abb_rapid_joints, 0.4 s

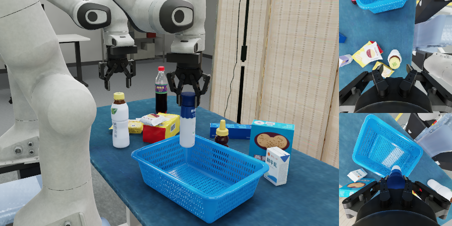R joints 1 -21 12 -147 5 126 103, 402 -152 257, 0 -1 -100, -67 74 -1, 42. L joints -6 -40 -9 -164 -7 123 36, 304 175 243, -1 0 -100, -100 -2 1, 72. Camera -140 -962 552, 48 82 -33, 86 -50 1
T_ROB_R: MoveAbsJ [1.1,-20.7,12.1,-146.7,5.0,126.3,102.7], vmax, fine, tool0;
T_ROB_R: g_MoveTo 41.6;
T_ROB_L: MoveAbsJ [-5.8,-40.2,-8.9,-163.6,-6.8,123.4,35.6], vmax, fine, tool0;
T_ROB_L: g_MoveTo 71.8;

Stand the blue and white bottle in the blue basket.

T_ROB_R: MoveAbsJ [1.1,-20.1,12.2,-147.2,5.2,127.6,102.6], vmax, fine, tool0;
T_ROB_R: g_MoveTo 1.6;
T_ROB_L: MoveAbsJ [-5.8,-39.4,-9.0,-164.4,-6.8,124.9,35.7], vmax, fine, tool0;
T_ROB_L: g_MoveTo 72.0;
